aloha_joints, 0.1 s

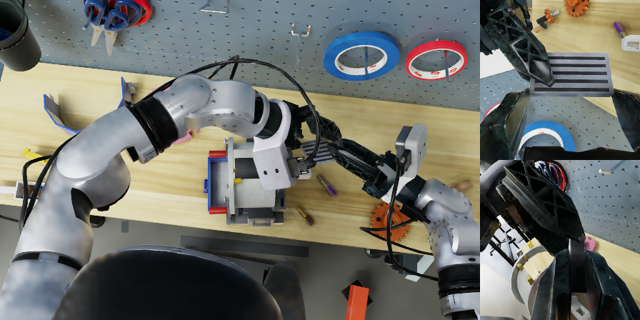R joints -20 -55 17 13 66 11 56, 285 -135 211, 44 89 -8, 77 -43 -47, 10. L joints -78 21 -65 37 25 -40 -36, 293 -106 205, 5 -73 -68, -7 68 -73, 66. Camera 105 -19 811, 23 3 -97, 14 -99 0
[-1.363, 0.374, -1.126, 0.646, 0.438, -0.690, -0.628, 0.80, -0.348, -0.964, 0.296, 0.218, 1.146, 0.190, 0.976, 0.12]

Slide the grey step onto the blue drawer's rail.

[-1.353, 0.376, -1.130, 0.626, 0.441, -0.676, -0.625, 0.31, -0.349, -0.966, 0.296, 0.219, 1.146, 0.191, 0.978, 0.00]
